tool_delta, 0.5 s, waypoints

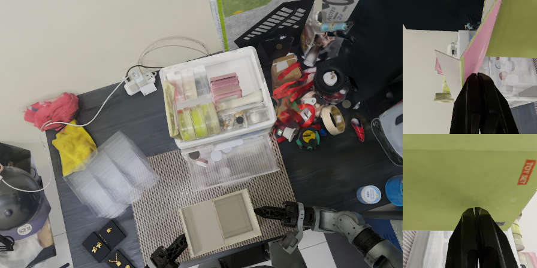R 92 874 0, -99 0 12, 0 -100 0, 0. L -69 809 -53, 68 4 73, -1 100 -4, 0. Camera 1006, -5 97 22, 100 5 0

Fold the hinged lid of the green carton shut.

R500500500 L515456533484521487500
